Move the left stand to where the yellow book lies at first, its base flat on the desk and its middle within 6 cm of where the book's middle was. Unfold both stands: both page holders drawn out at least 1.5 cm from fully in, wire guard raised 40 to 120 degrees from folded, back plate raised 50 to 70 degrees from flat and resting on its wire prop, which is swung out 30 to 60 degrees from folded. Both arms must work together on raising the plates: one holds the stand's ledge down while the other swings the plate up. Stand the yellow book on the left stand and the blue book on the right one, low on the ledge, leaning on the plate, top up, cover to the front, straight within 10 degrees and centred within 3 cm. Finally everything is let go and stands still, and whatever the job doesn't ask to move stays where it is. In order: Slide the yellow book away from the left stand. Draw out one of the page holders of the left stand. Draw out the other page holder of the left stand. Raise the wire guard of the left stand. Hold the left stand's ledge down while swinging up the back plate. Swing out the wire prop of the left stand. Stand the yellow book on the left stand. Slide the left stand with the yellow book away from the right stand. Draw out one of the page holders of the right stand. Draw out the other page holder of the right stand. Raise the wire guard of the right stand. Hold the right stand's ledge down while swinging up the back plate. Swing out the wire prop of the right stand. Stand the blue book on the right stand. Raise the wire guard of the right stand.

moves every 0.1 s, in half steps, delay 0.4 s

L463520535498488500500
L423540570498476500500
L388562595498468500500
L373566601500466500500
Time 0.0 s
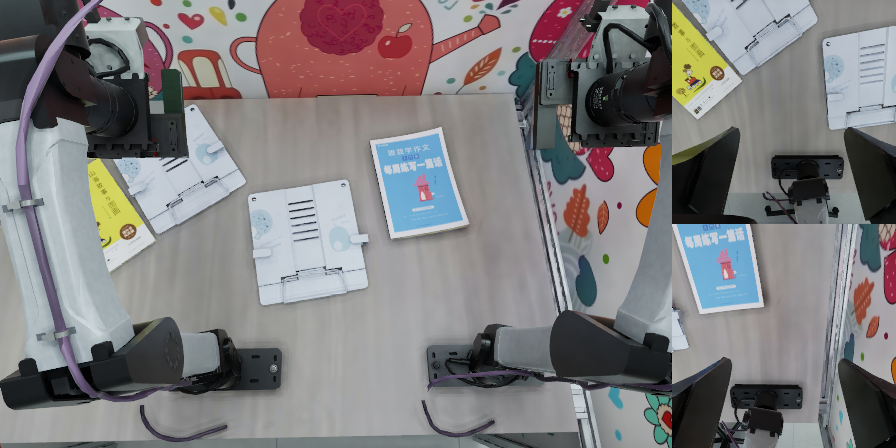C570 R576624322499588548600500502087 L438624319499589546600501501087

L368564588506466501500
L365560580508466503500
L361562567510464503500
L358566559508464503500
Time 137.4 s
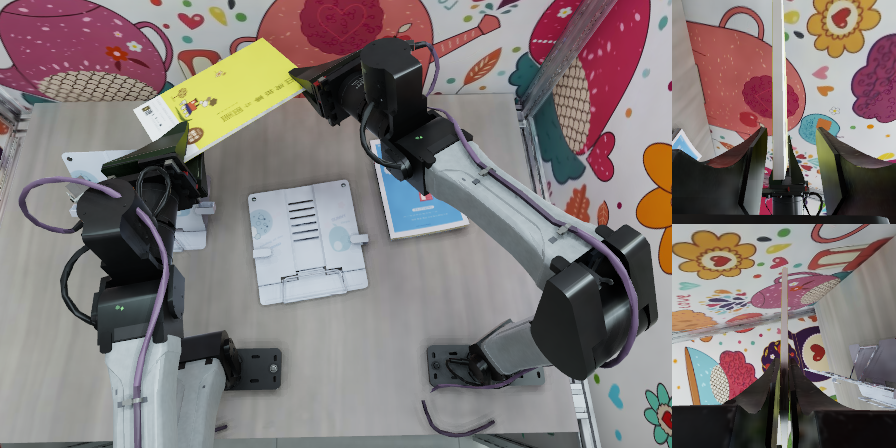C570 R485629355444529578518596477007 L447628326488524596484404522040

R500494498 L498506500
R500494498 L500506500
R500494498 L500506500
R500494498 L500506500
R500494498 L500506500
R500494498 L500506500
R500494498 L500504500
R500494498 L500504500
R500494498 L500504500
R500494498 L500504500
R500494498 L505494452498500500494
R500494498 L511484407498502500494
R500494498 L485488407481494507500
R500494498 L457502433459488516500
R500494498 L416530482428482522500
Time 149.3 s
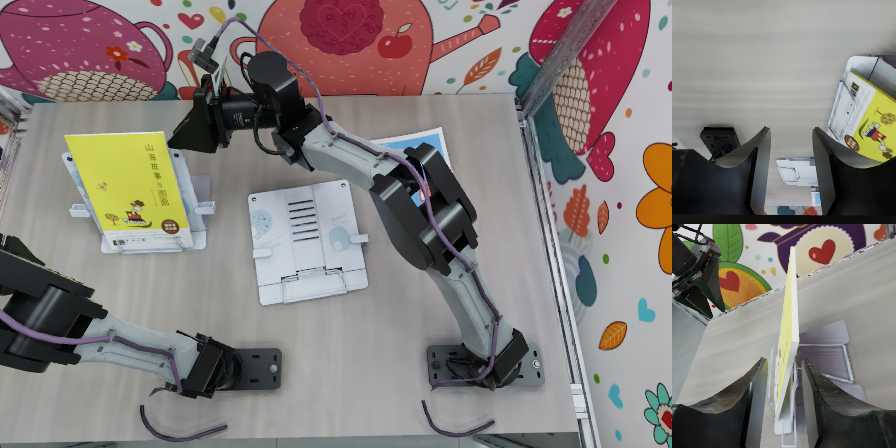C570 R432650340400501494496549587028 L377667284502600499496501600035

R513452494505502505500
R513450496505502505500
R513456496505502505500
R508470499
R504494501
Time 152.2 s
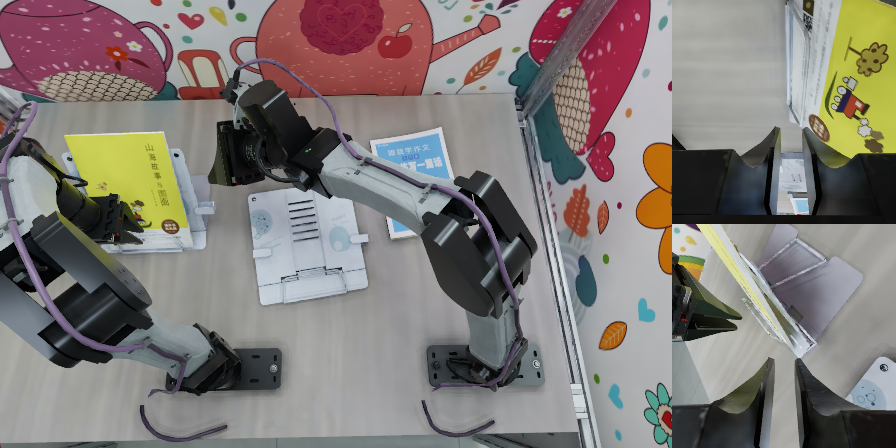C570 R450667326423558526563562546016 L408681306502600499496501600018

R662544438503532422500 L503500505
R653528447506528430500 L502500502
R642516453509522435500 L500500502
R606504466509516453500
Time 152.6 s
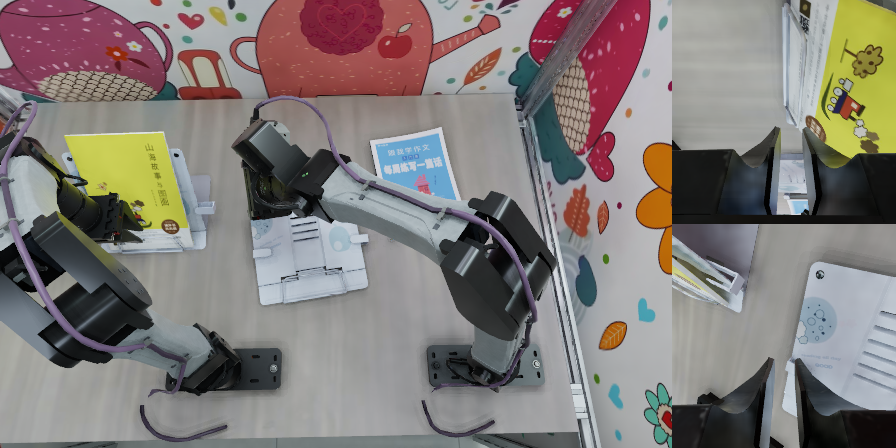C570 R468678315457584533589535529016 L408681307501600499495501600018

R572496478506510469500
R546490488505508480500
R534490491504504486500
R528488490503504490500
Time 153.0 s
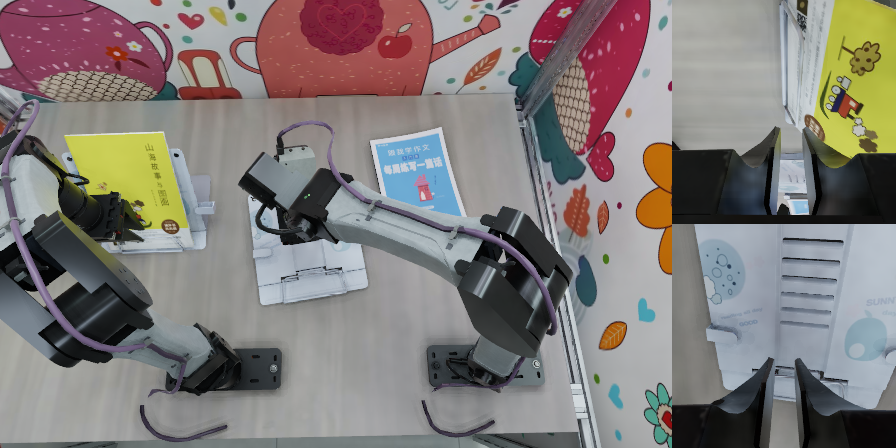C570 R485683308486592538598507520016 L409681307501600499496501600018

R526488489503502490500
R522490489501502492500
R513496492501500494500
R509502495
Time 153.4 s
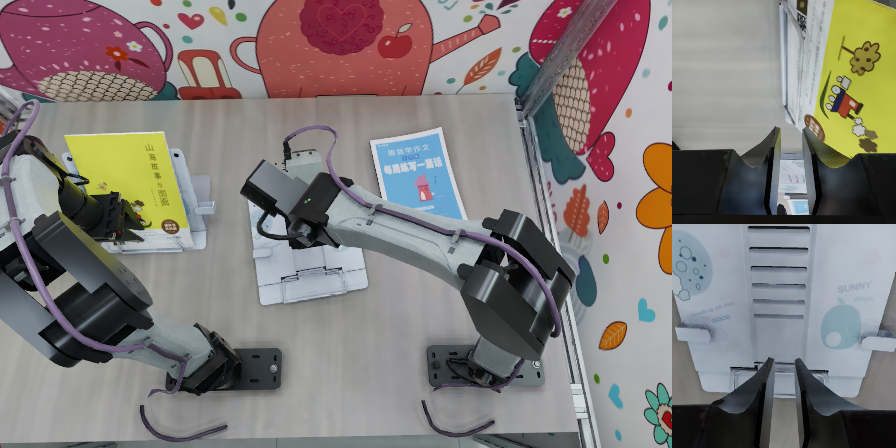C570 R488683308490591539598503518016 L409681307501600499496501600018

R505504497
hold
hold
hold
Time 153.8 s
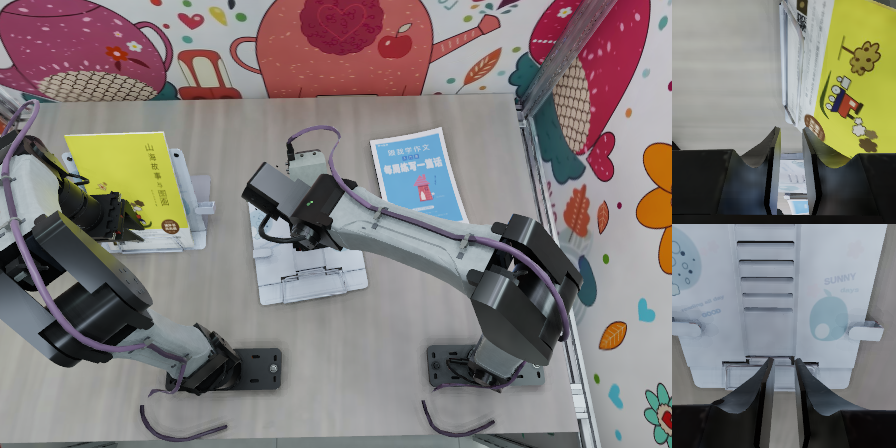C570 R490681307494591540599499517016 L409681307501600499496501600018

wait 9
L500514502
L499526504
L499524504
L502532500
L507534497
L509538495
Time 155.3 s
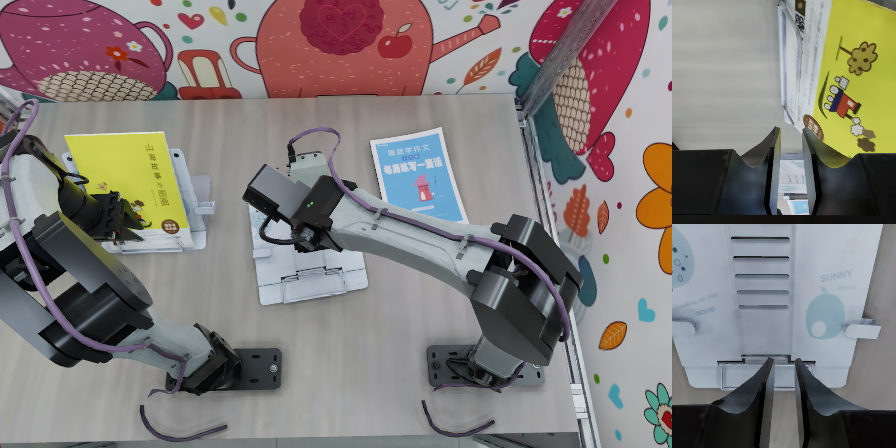C570 R491682307494591540598499517016 L408681308500600500496500600018

L509534493
L509532493
L507532493
L509536491496498497500
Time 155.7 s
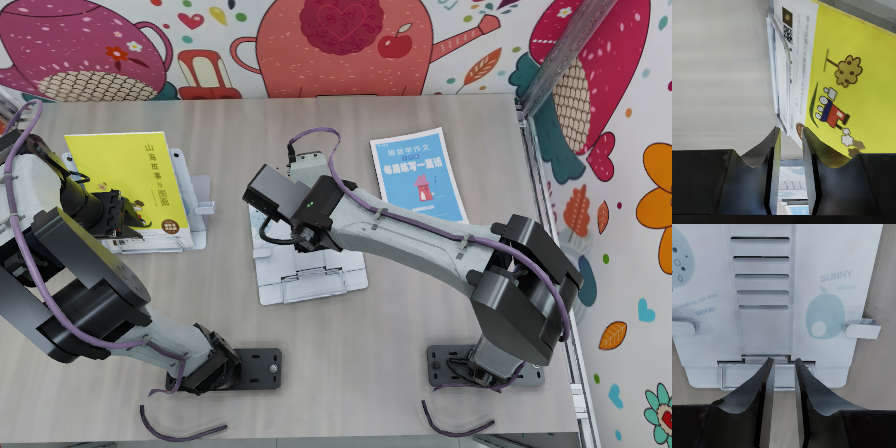C570 R491682307494591540598499517016 L407684309500600501496499600018

L509538491494498497500
L509532491494498497500
L509524491497498495500
L510520489497498495500
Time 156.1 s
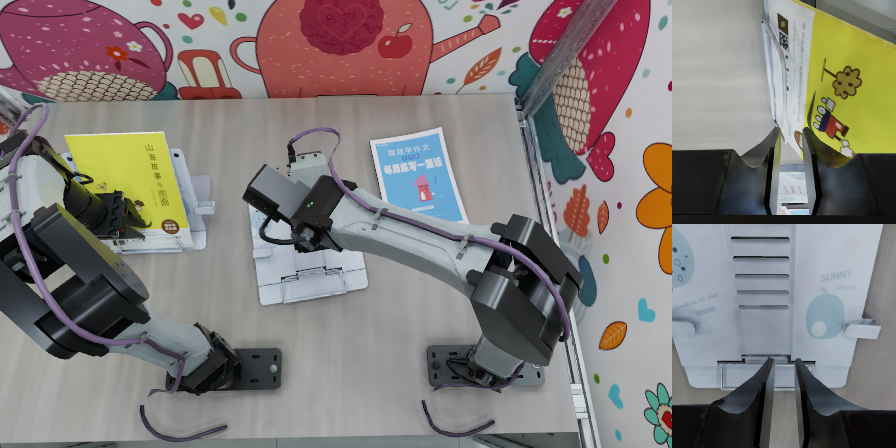C570 R491682307494591540598499517016 L407686310499600501497499600018

L510518487495498495500
L510518485495498495500
L510518485495498495500
L510516487494498497500
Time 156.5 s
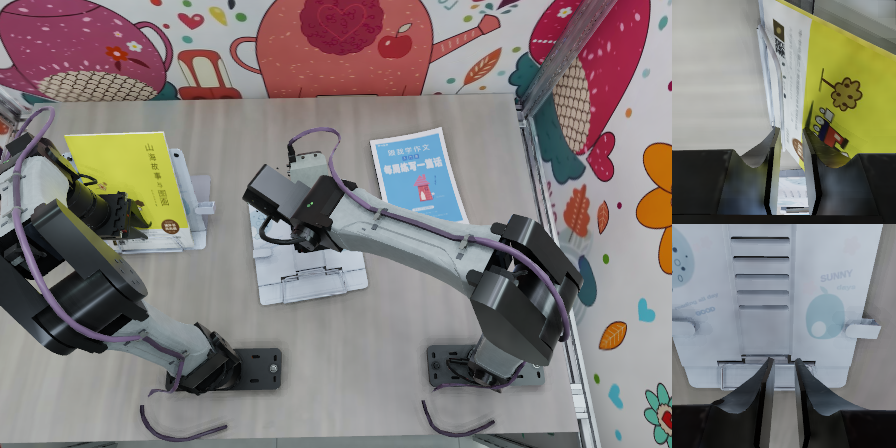C570 R491682307494591540598499517016 L407688311499600501497499600018

L505510493
L501504496
hold
hold
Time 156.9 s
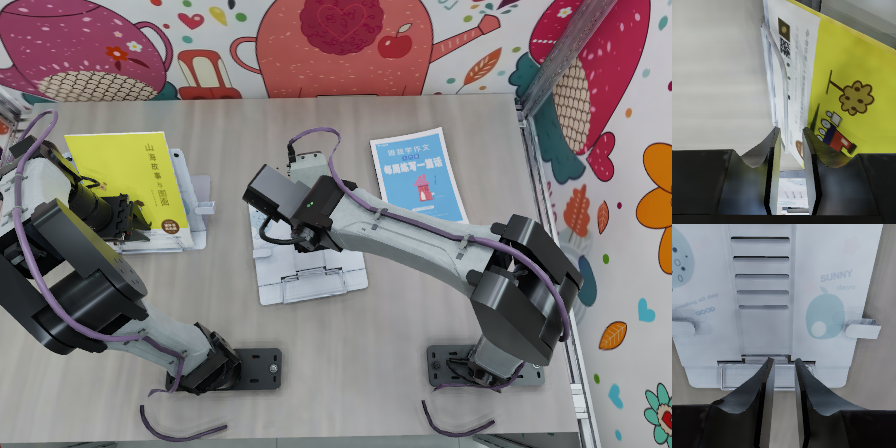C570 R491682307494591540598499517016 L408690309501600499497501600018

L500500498500500500482
L500500500500500500482
L500500500500500500494
hold
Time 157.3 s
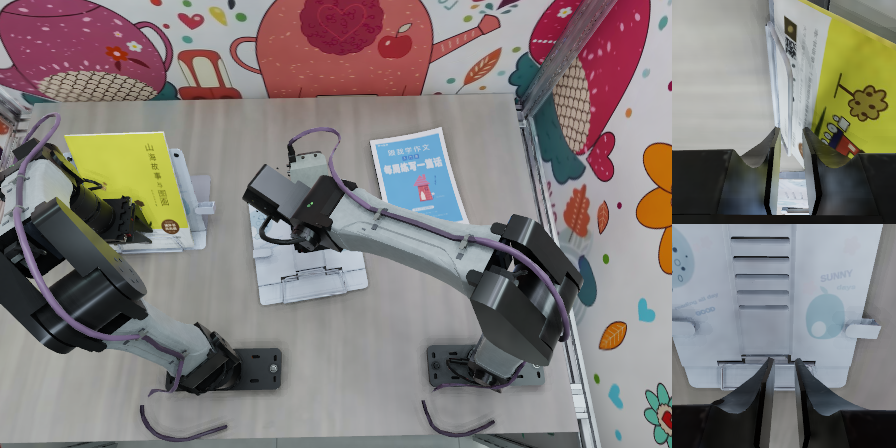C570 R491682307494591540598499517016 L409690309501600499496501600018

hold
hold
hold
hold
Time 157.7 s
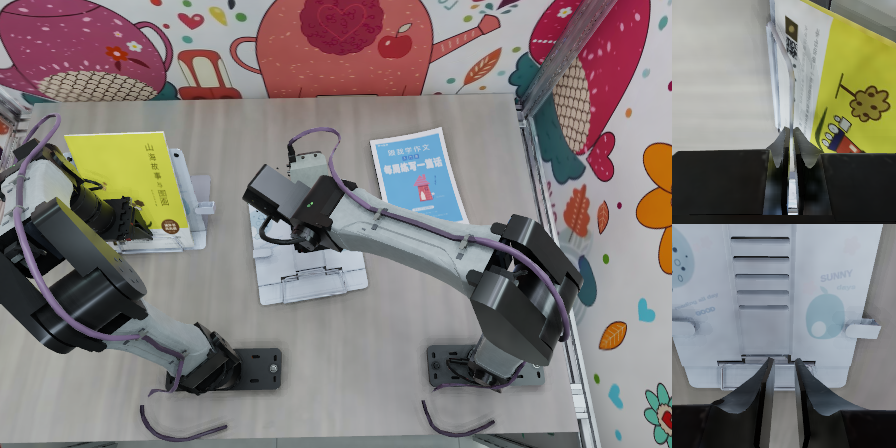C570 R491682307494591540598499517016 L409690309501600499496501600003

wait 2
R511530506500500500484 L494498499
R525562510500500500484 L488500498
R534576515500502502494 L482498497
R527570522 L478498497
R526538534507500509500 L466498495
R525516536509498511500 L456498494
R526500534509498511500 L447498492
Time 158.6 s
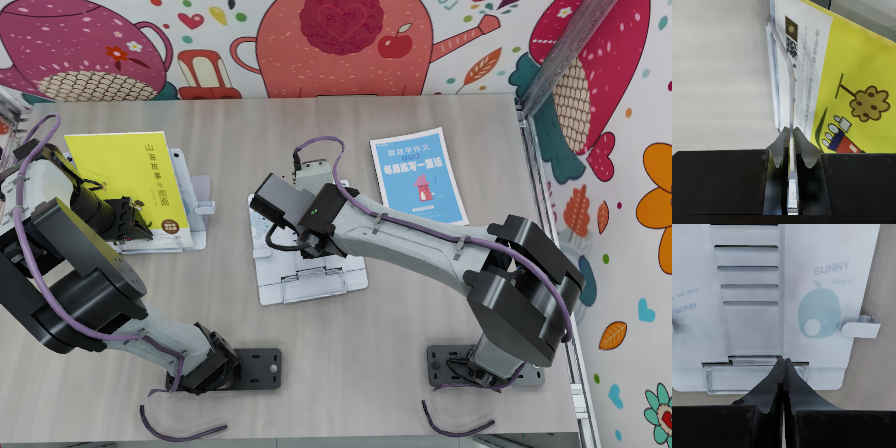C570 R496690304498593538598495518000 L409690309501600499496501600003

R526494534507498509500 L443498492
R526496528505498507500 L439496489499500506498
R529500524503498505500 L437496489499500508498
R520500519503498505500 L437496489499502508498
